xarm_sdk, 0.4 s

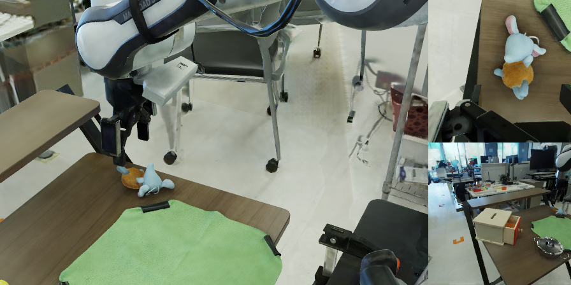R 766 -165 73, 2 0 -100, -21 98 -1, 89. Camera 207 425 601, 46 -71 -54, -84 -54 0
arm.set_servo_cartesian([766.4, -164.9, 72.8, -179.6, 1.0, -168.0])
arm.set_gripper_position(850)

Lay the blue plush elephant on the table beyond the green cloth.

arm.set_servo_cartesian([744.4, -161.8, 91.4, -180.4, -0.2, -168.6])
arm.set_gripper_position(848)
